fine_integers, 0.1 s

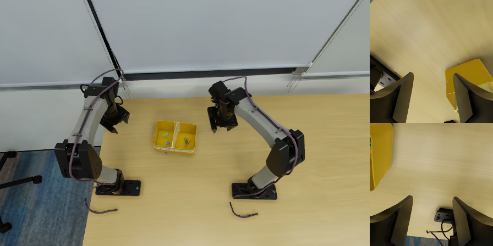R 242 -150 164, 18 5 -98, 20 -98 -2, 60. L 241 306 169, 11 17 -98, 82 -57 -1, 59. Camera -183 5 989, 48 1 -88, 3 -100 0
24249,-14974,16420,-30793,-3059,-2869,5977,24115,30629,16938,-26852,-14075,-2626,5946

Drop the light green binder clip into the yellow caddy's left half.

23833,-17455,17084,-30850,-3286,-3109,5990,24105,30615,16966,-26861,-14070,-2628,6044
